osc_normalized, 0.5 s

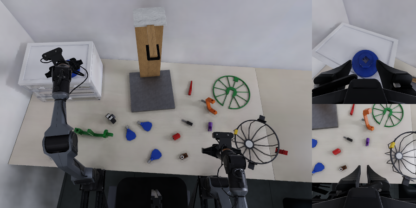R 162 -294 176, 40 -2 -92, 2 -100 3, 16. L 481 442 292, 59 38 -71, 53 -85 -2, 68. Camera -6 -3 1088, 37 0 -93, 6 -100 2

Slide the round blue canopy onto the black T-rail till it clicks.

[0.000, 0.000, 0.000, 0.000, 0.000, 0.000, 0.70, 0.054, 0.032, -0.056, -0.007, -0.006, 0.006, -0.38]
